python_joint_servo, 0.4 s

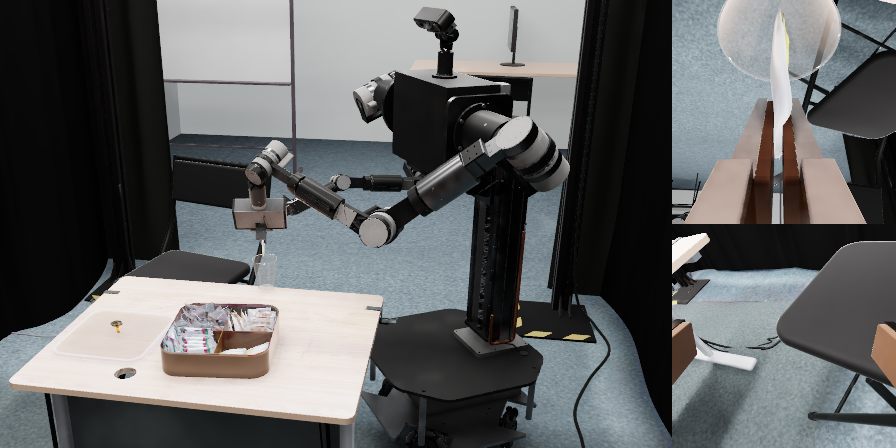R joints 67 -79 -76 -115 33 27 1, 473 -462 65, 93 1 -36, -11 -94 -32, 74. L joints -135 -117 124 -64 -39 96 -125, 597 -53 159, -18 -54 -82, 95 -31 -1, 3. Torso joints 474. Base. Camera 1045 1794 894, -32 -88 -34, -94 34 0
right.servo_j([1.172, -1.383, -1.332, -2.005, 0.571, 0.469, 0.025])
right.gripper.move(0.074)
left.servo_j([-2.349, -2.037, 2.161, -1.121, -0.681, 1.674, -2.186])
left.gripper.move(0.003)
torso.move(0.474)
base.move(0.000, 0.000, 0.000)

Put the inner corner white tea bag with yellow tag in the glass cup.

left.servo_j([-2.364, -2.001, 2.249, -1.100, -0.759, 1.607, -2.213])
left.gripper.move(0.000)
